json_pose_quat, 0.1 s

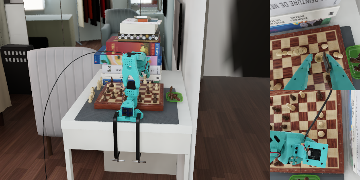R 248 -46 87, 64 -8 -76, -13 -99 -1, 14. Camera -1045 -149 492, 93 11 -34, 12 -99 -1
{"arm": {"position": [0.248, -0.046, 0.087], "rotation": [0.020, 0.937, -0.063, 0.343], "gripper": 0.014}}

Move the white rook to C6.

{"arm": {"position": [0.221, -0.044, 0.088], "rotation": [0.018, 0.940, -0.065, 0.333], "gripper": 0.000}}
